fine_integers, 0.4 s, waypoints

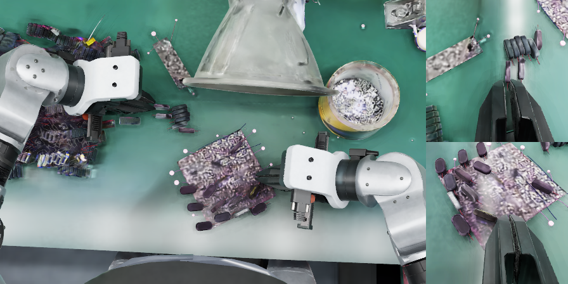R 201 -62 12, 7 82 -56, 100 -7 1, 0. L 290 93 16, 4 -72 -70, -100 -4 -1, 4. Camera 102 -1 711, 20 1 -98, 5 -100 0
20078,-6158,1152,-17026,-15920,-9149,0,28959,9252,1621,17863,-17275,7697,389

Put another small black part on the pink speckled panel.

19953,-6246,867,-17242,-15888,-8983,0,28789,9445,2152,17848,-17342,7515,0
